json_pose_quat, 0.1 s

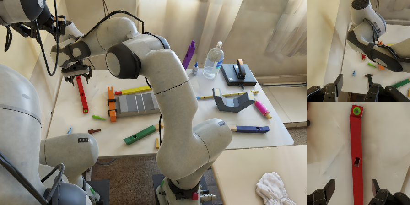R 594 231 84, 1 -1 -100, -23 97 -1, 70. L 312 223 530, 42 4 -90, 9 -100 0, 48. Camera -317 -1 922, 66 -13 -74, -12 -99 7
{"right": {"position": [0.594, 0.231, 0.084], "rotation": [0.005, -0.118, 0.993, -0.004], "gripper": 0.070}, "left": {"position": [0.312, 0.223, 0.530], "rotation": [0.010, -0.975, -0.044, -0.218], "gripper": 0.048}}

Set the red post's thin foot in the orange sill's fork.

{"right": {"position": [0.595, 0.236, 0.071], "rotation": [0.000, -0.126, 0.992, 0.001], "gripper": 0.069}, "left": {"position": [0.312, 0.223, 0.531]}}
